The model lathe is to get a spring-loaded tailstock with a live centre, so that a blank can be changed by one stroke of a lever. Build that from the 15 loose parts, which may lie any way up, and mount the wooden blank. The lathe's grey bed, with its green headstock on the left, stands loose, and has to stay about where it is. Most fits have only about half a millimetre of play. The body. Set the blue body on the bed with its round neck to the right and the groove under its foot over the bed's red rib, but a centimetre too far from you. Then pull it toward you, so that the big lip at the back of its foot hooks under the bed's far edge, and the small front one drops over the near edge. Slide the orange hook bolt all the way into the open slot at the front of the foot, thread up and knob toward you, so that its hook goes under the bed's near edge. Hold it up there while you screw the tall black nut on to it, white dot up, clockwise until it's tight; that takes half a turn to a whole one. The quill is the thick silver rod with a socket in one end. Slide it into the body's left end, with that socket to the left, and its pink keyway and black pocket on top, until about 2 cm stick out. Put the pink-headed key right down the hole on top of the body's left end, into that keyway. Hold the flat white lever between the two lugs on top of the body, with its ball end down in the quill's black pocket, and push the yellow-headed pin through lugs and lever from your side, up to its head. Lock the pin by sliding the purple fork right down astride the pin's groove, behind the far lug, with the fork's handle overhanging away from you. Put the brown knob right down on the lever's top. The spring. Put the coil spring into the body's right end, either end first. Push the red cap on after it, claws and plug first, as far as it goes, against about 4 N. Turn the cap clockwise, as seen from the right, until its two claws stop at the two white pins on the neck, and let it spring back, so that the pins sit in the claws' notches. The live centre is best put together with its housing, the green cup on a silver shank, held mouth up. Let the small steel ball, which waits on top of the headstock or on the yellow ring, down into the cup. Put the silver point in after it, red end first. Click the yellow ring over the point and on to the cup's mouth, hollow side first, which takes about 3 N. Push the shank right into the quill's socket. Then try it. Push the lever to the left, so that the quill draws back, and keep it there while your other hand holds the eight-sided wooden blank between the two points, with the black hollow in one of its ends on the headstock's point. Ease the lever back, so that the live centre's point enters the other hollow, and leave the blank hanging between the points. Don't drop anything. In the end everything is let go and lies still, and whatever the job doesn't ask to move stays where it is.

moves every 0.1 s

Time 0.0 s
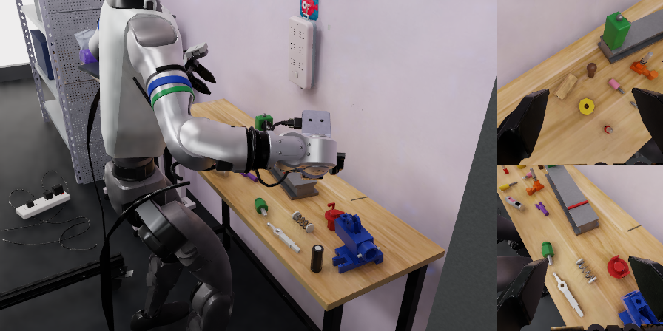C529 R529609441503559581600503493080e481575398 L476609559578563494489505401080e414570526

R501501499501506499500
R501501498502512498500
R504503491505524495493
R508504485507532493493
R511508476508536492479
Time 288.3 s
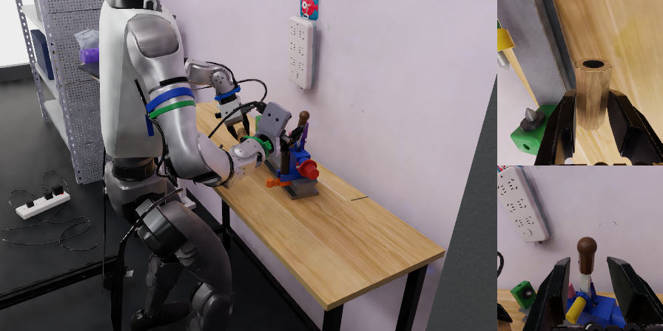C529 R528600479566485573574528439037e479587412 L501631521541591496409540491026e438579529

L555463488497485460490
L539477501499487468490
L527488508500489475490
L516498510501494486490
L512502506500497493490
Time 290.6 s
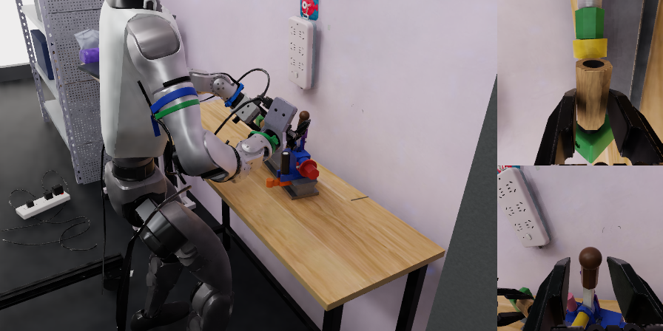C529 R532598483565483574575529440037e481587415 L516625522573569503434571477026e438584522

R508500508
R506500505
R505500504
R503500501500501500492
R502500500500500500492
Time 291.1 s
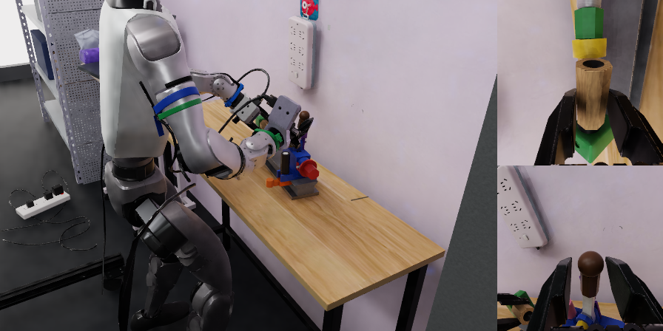C529 R534598485566484574575529440031e483588417 L516625522573569503434571477026e438584522

R501499500500500500495
hold
hold
hold
R501499500500500499471
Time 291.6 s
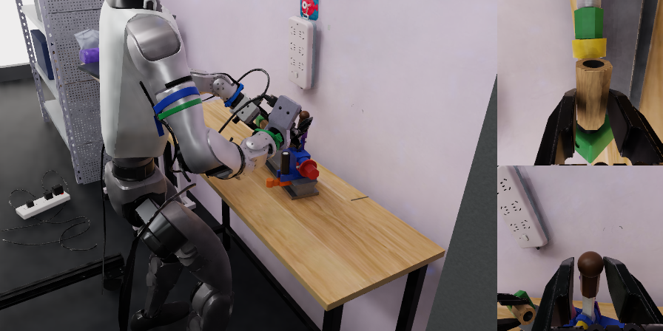C529 R534598485566484574575529440026e483588417 L516625521573569503434571477026e438584522

R501499500500500499471
R501500500500500500477
R500500500500500500477
R500500500500500500477
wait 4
R498499504494500498490
R497499508489500496490
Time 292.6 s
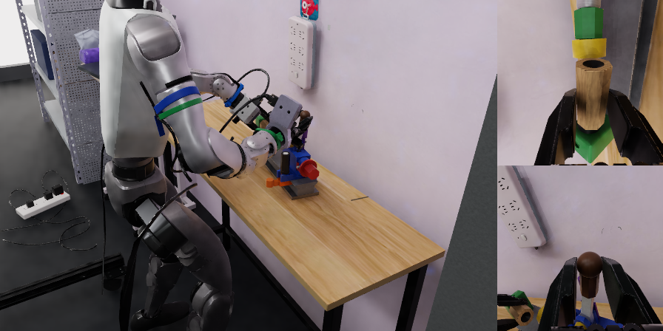C529 R534598485566486574575526439023e484587417 L516625521573569503434571477026e438584522

R493498513484499494490
R492499515483499494490
R491500515483499494490
R492501514483499494490
R492502513483499494490
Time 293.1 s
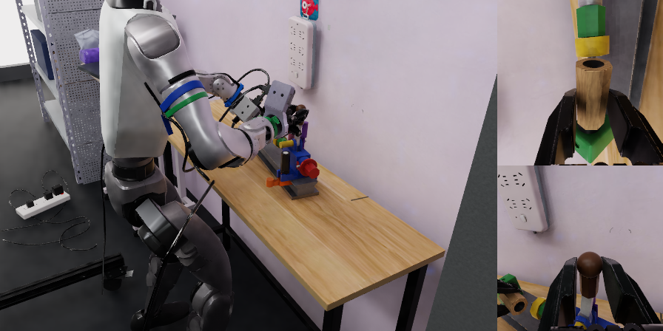C529 R532597491565498576576505435023e488584416 L516625521573569503434571477026e438584522

R492503514482499494490
R493504512483499494490
R494504511485499495490
R494505508488500496490
R495505508488500496490
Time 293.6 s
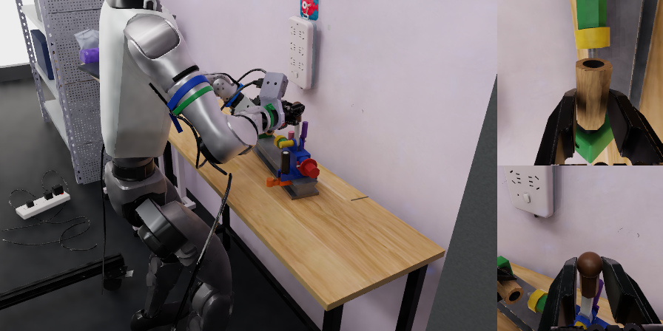C529 R531598495565509575576486436023e492581417 L516625521573569503434571477026e438584522

R494505508488499496490
R494505509488499496490
R495504506492499497490
R497504503495499499490
R497503501
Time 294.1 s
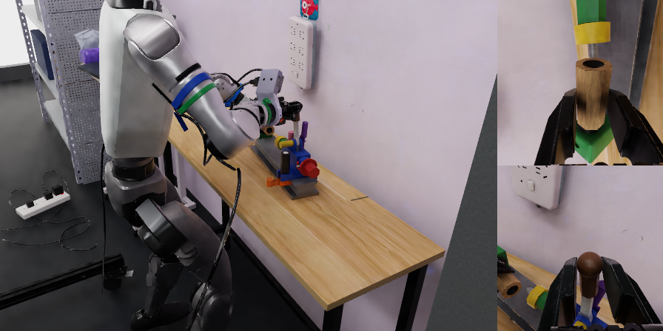C529 R530598498566515574575476438023e494581419 L516625521573569503434571477026e438584522

R498503501
R498503501
R498503501
R498502501
R498502501
R499502500
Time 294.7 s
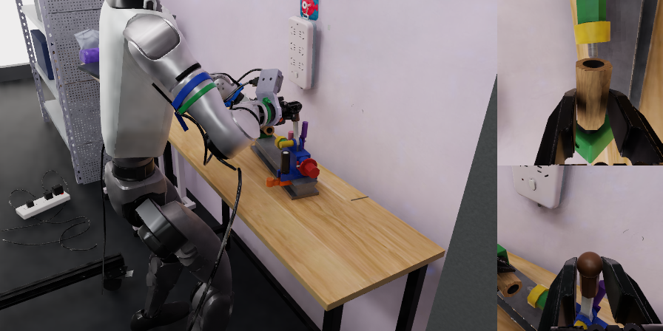C529 R529599498565516574575476439023e494580419 L516625521573569503434571477026e438584522

R499502500
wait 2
L502502502
L504504503500501500490
L505506504
L505504503499501500490
L504505503
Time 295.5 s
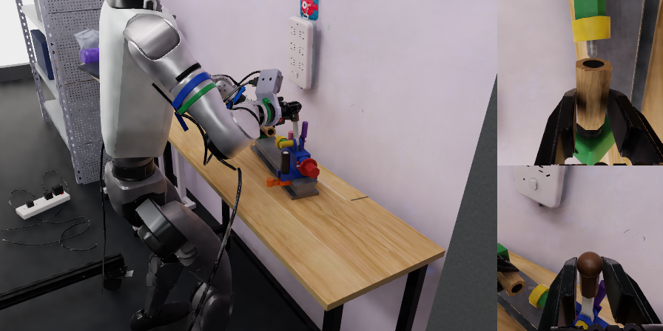C529 R529599498565516575576476439023e494580419 L517627522572569502433571477026e439584522

L505505504498501499490
L506505505
L505504504499501499490
L503502506500500500490
L502501506501499500490
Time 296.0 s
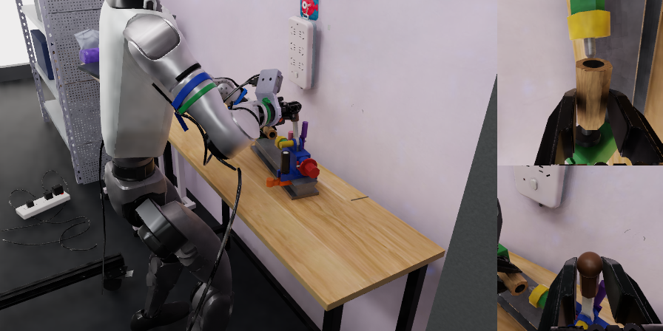C529 R529599498565516575576476439023e494580419 L518629523573569500433571477026e441584523

L502500508502497501490
L502500509503497501490
L503501508506494502490
L503502507509493502490
L502502506510492503490
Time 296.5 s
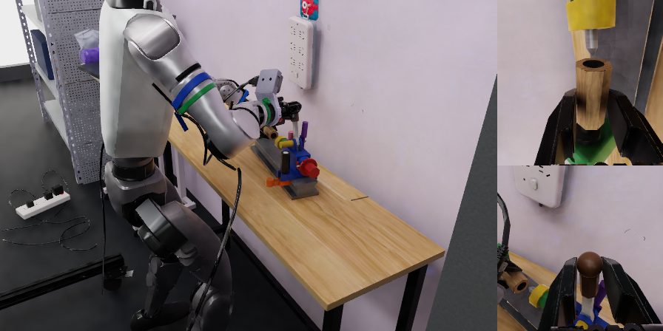C529 R529599498565516575576476439023e494581419 L518630525571570507433570476026e442585521

L502501507511492503490
L503501506511491503490
L502501507512491503490
L501501506509494503490
L500500505506497502490
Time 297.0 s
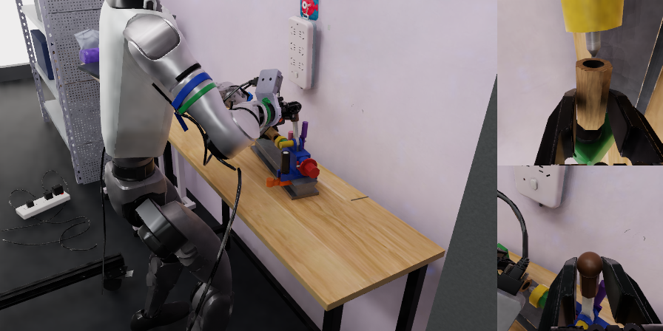C529 R529599498565516575576476439023e494581419 L519631526566571524433571478026e445587517

L501499504
L500499504
L500499504
L500499504
L500499503
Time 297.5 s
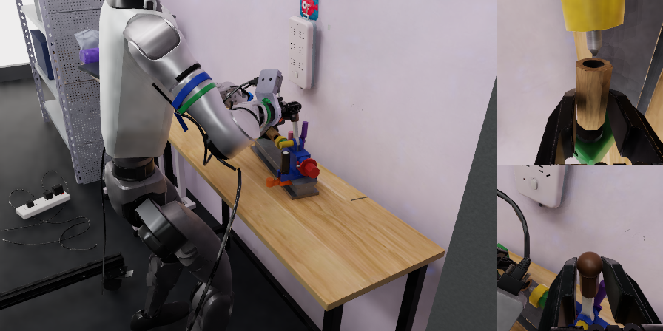C529 R529599498565516575576476439023e494581419 L519631526566571525432571479026e446587517

L500499503
L500500502
hold
hold
R502499495508500502490
R503497490515500505490
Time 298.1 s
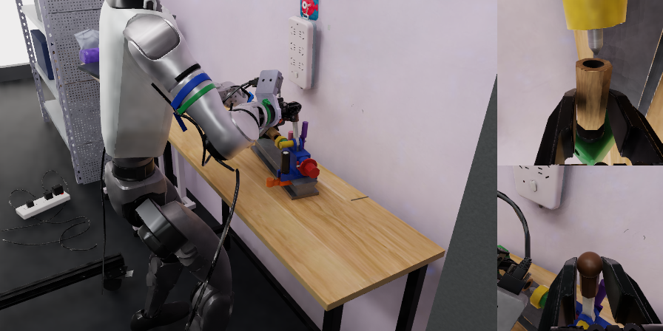C529 R529599497565513575576480438023e493581419 L520631526566571526432571479026e446587517

R505495486520500506490
R506495485519500506490
R505497490513500504490
R505498492510500504490
R504499493509500504490
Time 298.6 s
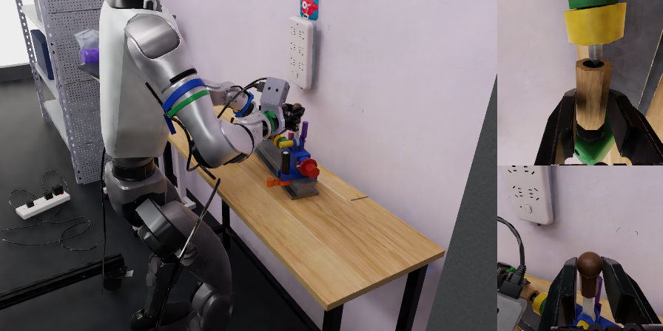C529 R530598493564501577577497436023e489583416 L520631526566571526432571480026e446587517

R505499492511501504490 L500500501498500499490
R505499492511501504490 L500499501496500498490
R505499492510501503490 L499499500495499497490
R505499492509501503490 L499499500495499497490
R504499493507501503490 L499499501497499498490
